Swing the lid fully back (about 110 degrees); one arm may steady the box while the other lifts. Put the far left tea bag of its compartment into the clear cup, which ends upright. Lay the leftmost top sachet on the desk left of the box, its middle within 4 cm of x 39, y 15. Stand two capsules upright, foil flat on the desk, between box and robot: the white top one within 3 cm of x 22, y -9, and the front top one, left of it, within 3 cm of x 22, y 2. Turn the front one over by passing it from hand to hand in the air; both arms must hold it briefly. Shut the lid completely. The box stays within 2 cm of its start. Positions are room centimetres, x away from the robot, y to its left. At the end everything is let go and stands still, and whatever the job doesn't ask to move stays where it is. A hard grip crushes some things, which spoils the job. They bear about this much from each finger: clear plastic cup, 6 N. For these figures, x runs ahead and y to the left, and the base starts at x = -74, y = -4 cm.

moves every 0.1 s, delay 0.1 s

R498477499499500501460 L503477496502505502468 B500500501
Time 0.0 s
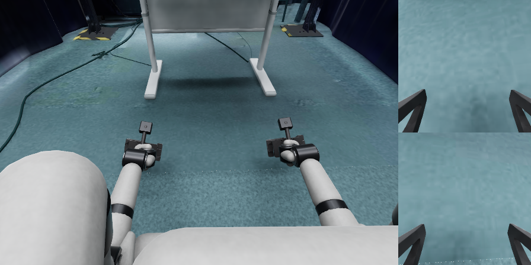C546 R584656383512565575598481501089e574604265 L444658381488566574598522497089e453604263

R494450501499500502460 L504455491504510504468
R493435504500500502472 L505444489506512505481
R495435504500500501492 L505450486504511506500
R495437502500500501500 L504454484503511506500
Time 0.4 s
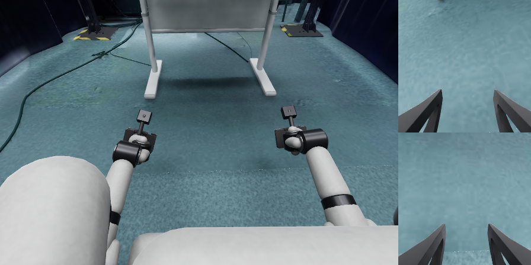C546 R581637381510569572599483502045e576603266 L448636379496559581595528485056e445603257

R495437502500501501500e498493517 L504452486504512506500
R494436503500501501500e496491522 L502448487504511506500
R492436504500500502500 L504449487504511505500
R492435504500500502500 L505449488504511505500
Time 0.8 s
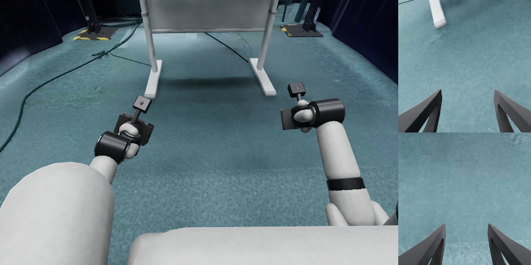C546 R580615380511571569599484501045e577599272 L451614374507552585589535471056e435598251

R492434503500500503500 L504450488504511506500
R489433503501499503500 L506449488505512506500
R495434504504498501500 L506449488505511506500
R500457501500501499500 L504470491502507503500
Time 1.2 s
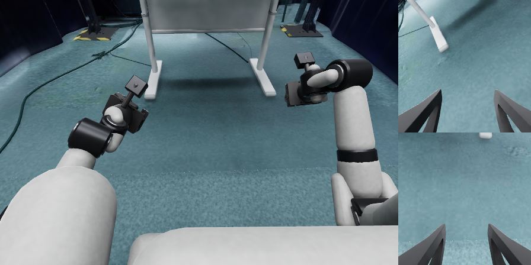C546 R576591381506571570599489503045e579591281 L453594370517547587581544461056e427590248

R501458501502499500500 L504464492502507504500
R497470499500499500500 L501476494500504503500
R498479499497502500500 L496486498501501504500
R498466501500500500500 L501470496503504503500
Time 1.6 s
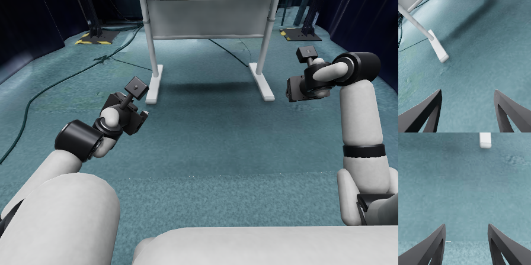C545 R578589385505571570599489504045e583587286 L456591371521544588577548458056e424582247

R496471500499500500500 L500478494501504502500
R498480498497503500500 L499484498e495462495
R498466500500500500500 L501472495502505503500e492457494
R496471499499500501500 L500478494500504503500
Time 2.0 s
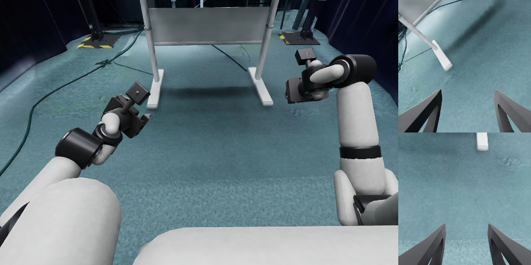C546 R570592383505572569599490504045e575589284 L450596368525543587573550454056e416582243

R498479499497502500500 L501484498
R499466500500501500500 L504473495502505503500
R496470499497502500500 L499474496502503503500
R497459501501499500500 L503461494503506504500
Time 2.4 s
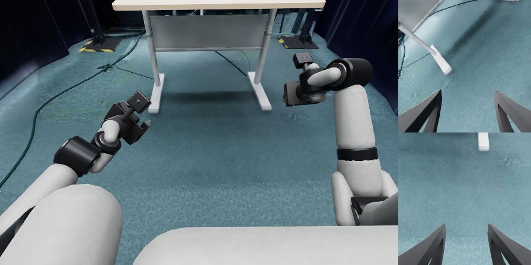C546 R576591381505573568600491503045e579587282 L457594365529540587569554452056e419577240

R497466500500500500500 L503473495502505503500e494459495
R497478498496502500500 L500485497e495461498
R498465500500500500500 L503475494501505502500
R496470500499500500500 L500476495501504502500
